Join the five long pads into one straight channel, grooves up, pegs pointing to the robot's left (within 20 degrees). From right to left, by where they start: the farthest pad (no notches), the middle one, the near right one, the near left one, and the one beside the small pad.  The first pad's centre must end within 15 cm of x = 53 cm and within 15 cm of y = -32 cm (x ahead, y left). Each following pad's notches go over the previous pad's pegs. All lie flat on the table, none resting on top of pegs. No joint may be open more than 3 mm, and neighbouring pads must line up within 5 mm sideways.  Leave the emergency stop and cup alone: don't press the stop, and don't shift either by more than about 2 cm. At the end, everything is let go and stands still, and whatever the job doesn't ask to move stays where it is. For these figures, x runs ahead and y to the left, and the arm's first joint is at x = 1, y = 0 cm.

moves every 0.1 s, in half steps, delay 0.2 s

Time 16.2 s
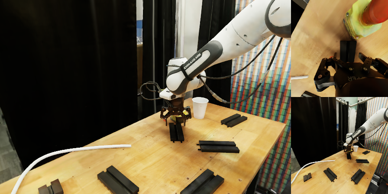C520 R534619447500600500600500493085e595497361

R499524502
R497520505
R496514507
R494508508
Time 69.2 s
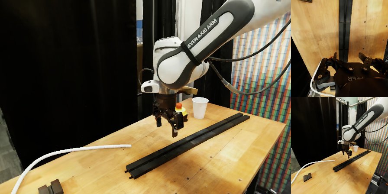C520 R517595396501600500557499418085e595474326

R497500503
R496502501
R496502501
R498504500
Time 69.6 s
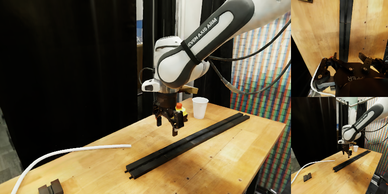C520 R517595397501600500557500418085e596474326

R498504500
R498504500
R498504500
R499504502
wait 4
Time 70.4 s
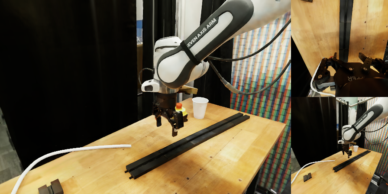C520 R517595397501600499557499418085e596474326

hold
hold
hold
hold
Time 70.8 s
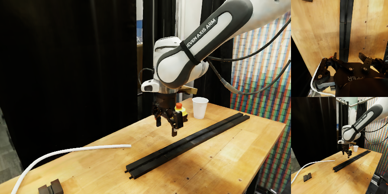C520 R517595397500600499557499418085e595474326

hold
hold
hold
hold
